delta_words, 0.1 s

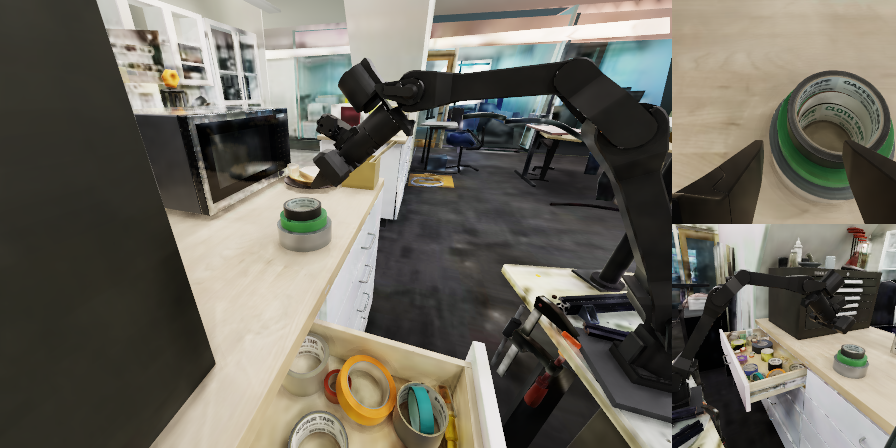R -32 161 516, -69 69 23, 32 1 95, 40. Camera 334, 0 45 89, 100 -1 0

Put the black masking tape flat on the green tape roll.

done
